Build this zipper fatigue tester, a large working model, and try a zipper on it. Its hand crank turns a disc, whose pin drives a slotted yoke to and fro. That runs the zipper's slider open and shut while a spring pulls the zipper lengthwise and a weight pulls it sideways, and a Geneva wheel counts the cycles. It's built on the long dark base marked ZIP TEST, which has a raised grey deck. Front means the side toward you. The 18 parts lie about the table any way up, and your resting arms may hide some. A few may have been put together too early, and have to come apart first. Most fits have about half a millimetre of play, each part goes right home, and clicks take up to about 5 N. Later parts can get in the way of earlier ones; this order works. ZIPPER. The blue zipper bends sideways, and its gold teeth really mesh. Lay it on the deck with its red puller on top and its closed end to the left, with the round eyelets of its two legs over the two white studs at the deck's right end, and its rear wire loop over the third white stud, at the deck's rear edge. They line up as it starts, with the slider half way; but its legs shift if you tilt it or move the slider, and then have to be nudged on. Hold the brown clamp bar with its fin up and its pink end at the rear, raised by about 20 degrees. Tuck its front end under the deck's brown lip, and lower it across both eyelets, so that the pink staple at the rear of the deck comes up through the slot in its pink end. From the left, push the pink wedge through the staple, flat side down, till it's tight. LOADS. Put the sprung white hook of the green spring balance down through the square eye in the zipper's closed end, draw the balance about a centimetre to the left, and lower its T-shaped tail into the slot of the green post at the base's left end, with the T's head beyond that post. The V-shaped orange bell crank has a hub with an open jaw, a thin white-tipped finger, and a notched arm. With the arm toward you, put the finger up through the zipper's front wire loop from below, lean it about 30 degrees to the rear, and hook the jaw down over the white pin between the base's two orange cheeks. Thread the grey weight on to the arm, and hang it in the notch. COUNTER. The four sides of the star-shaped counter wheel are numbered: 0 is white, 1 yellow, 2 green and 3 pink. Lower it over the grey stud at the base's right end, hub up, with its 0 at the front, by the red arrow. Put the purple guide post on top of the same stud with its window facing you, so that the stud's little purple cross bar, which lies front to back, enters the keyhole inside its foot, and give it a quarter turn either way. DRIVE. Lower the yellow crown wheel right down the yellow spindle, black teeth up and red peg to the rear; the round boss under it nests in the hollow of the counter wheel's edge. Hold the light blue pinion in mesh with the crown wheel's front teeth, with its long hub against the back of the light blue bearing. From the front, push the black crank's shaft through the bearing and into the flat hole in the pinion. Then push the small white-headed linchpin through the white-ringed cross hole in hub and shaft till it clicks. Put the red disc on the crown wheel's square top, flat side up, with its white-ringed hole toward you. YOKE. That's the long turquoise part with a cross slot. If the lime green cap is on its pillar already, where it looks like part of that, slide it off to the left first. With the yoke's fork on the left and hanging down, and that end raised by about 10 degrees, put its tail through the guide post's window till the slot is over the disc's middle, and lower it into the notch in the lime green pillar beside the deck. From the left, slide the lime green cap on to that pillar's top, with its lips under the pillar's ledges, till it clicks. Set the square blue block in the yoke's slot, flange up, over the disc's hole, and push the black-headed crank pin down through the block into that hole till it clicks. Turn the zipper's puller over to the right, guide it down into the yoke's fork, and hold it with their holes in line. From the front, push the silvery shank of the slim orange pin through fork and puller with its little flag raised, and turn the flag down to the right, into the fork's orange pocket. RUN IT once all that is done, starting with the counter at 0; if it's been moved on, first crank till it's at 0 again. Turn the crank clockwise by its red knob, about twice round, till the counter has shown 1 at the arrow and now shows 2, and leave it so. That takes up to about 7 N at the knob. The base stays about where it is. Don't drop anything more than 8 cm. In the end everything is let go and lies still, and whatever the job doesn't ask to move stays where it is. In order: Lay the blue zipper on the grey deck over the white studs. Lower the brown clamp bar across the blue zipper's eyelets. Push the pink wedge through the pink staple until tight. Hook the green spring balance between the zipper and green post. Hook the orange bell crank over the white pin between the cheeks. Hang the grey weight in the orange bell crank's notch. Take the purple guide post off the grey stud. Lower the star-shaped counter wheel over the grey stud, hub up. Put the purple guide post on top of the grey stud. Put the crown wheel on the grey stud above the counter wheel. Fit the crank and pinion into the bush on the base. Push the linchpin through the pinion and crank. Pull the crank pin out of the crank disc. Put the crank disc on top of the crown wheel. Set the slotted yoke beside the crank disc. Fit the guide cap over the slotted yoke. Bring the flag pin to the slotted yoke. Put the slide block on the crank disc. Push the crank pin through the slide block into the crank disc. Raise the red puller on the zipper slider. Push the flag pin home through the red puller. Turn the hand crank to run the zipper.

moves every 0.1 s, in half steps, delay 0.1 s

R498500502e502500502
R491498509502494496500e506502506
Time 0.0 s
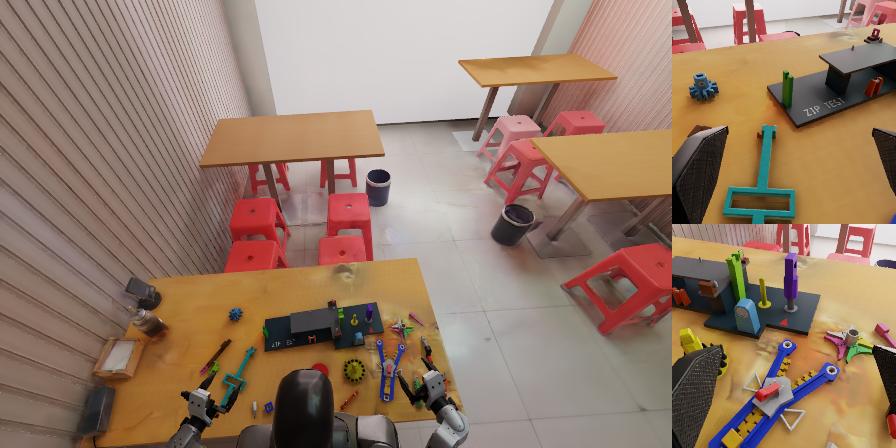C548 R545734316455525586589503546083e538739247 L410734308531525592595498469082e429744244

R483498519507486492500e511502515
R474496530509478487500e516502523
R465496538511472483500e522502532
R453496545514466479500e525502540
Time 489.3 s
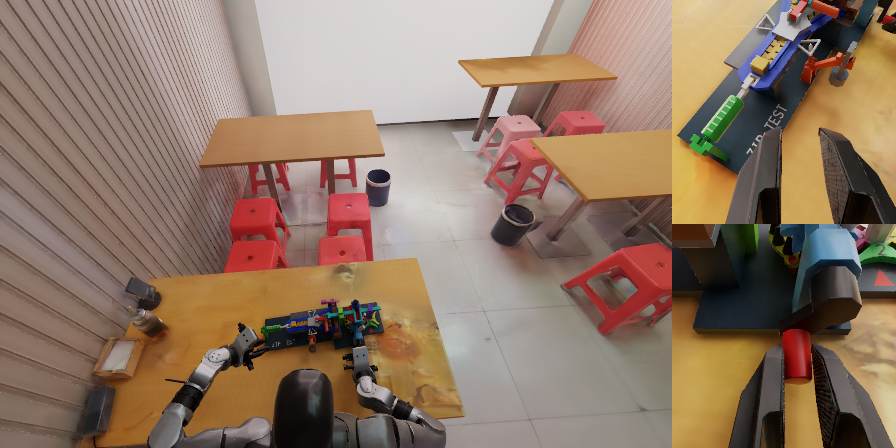C548 R506767337484551584599502517013e552733275 L437734333561561550563500422019e402690266

R502500502
R504500502
R504500502
R506504500
R508510499496502498490
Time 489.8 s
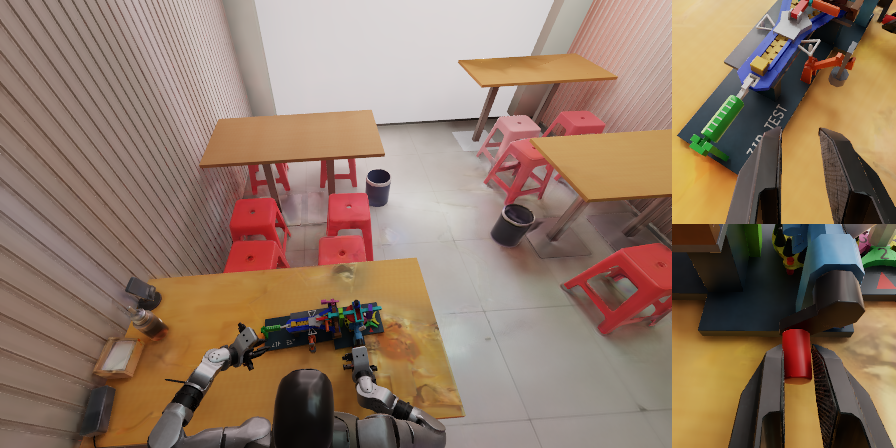C548 R505767337484551585598502517013e552733275 L437734333561561550563500422019e402690266

R506510498
R506508496
R506508496496502498520
R504508496496502498520
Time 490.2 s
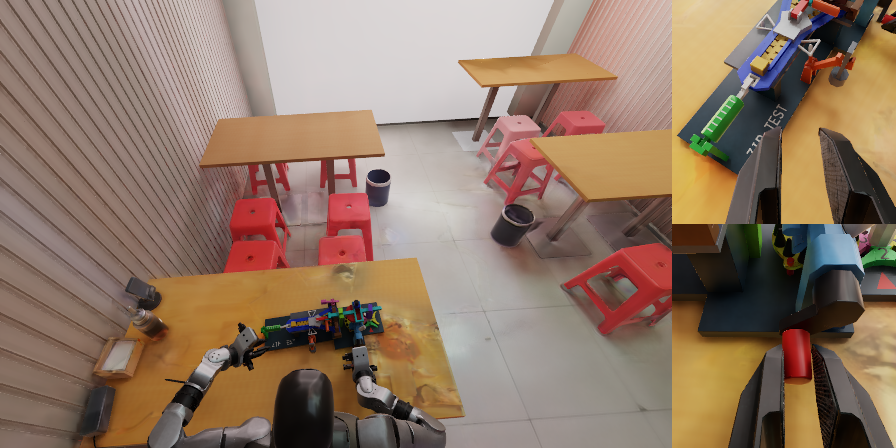C548 R506767337484551585598503517016e552733275 L437734333561561550563500422019e402690266

R504508496496500498514
R503512492
R503512492
R502510494
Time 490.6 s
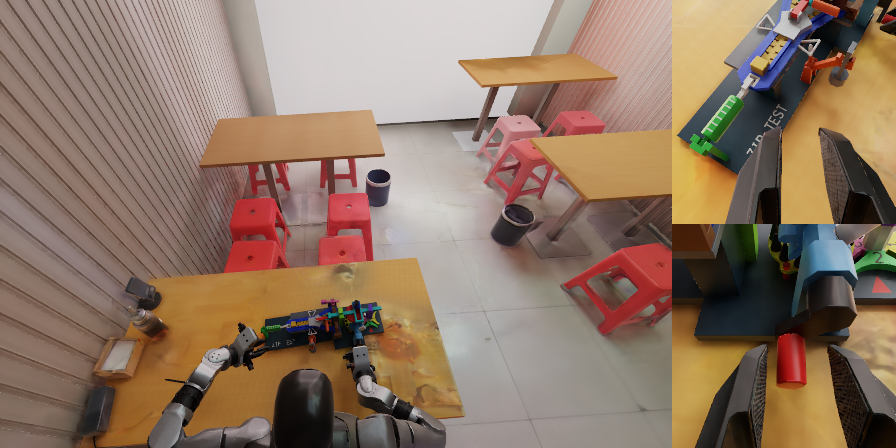C548 R506766337485550585599502517032e552733275 L437734333561561550563500422019e402690266

R502508496
R503498488
R504490478
R503474460
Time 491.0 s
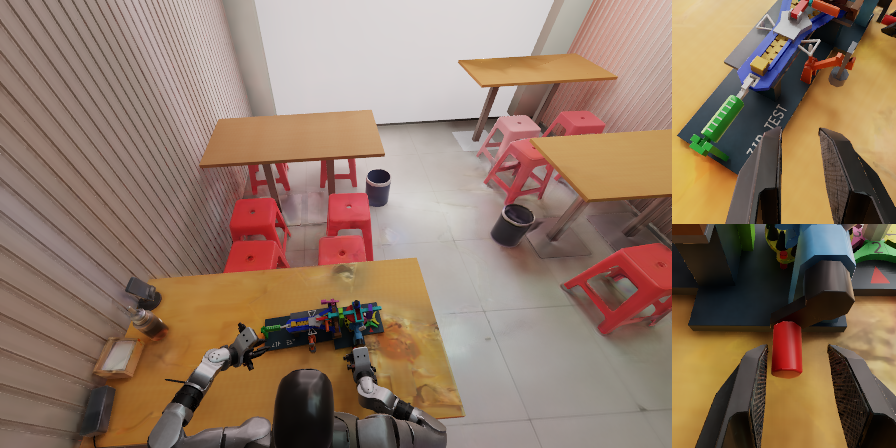C548 R507767336485552584599501517032e553732274 L437734333561561550563500422019e402690266

R504462448
R504456448
R501452454506500502500
R500466476506500502500
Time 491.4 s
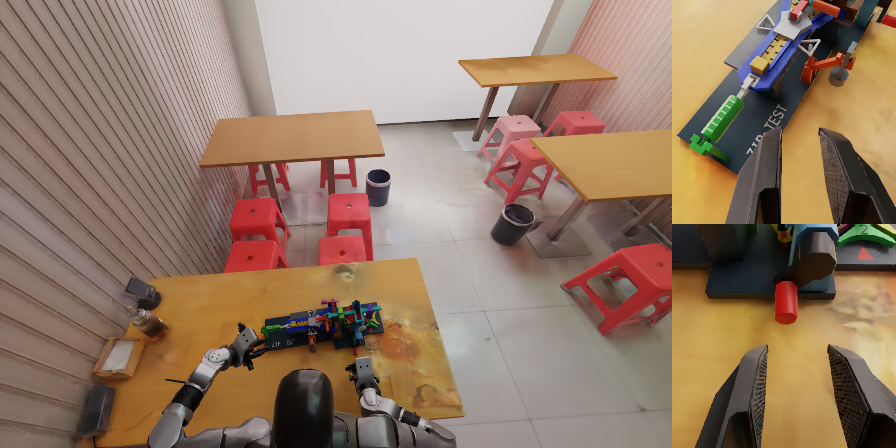C548 R509763326485554583599501517032e556727269 L437734333561561550563500422019e402690266

R497478492506500504500
R498490502
R498494500
R498494502
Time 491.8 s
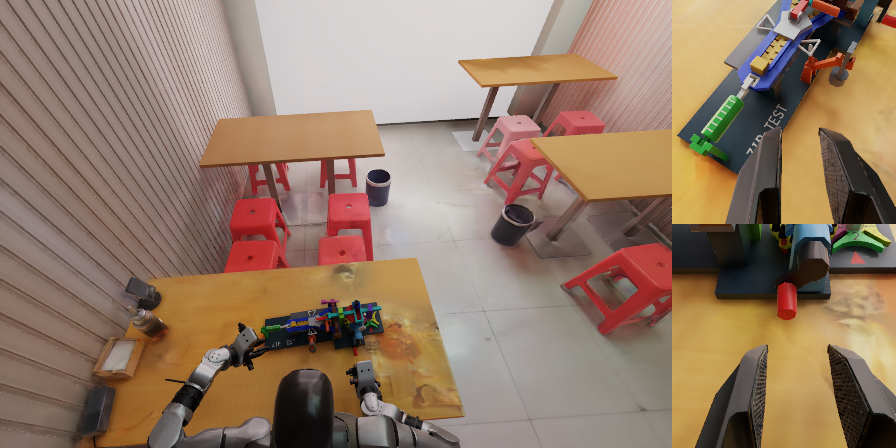C548 R509760324485553584599502516032e557725267 L437734333561561550563500422019e402690266

R498496500
hold
hold
hold
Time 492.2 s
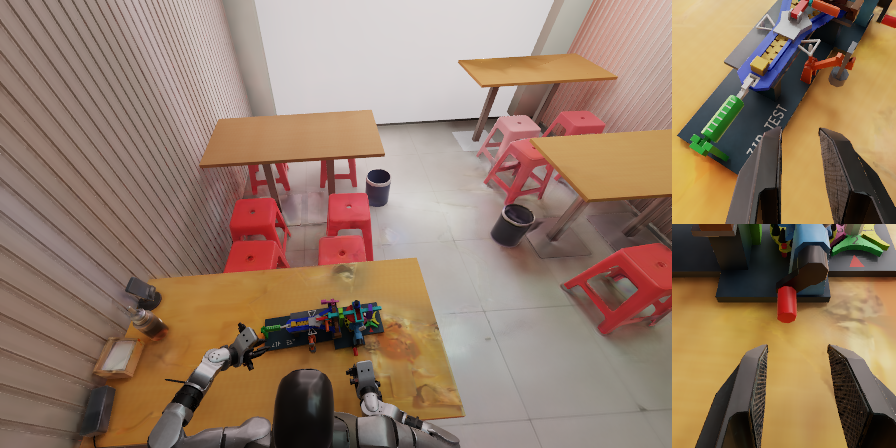C548 R509760324485552584599502516032e557725267 L437734333561561550563500422019e402690266

hold
hold
hold
hold
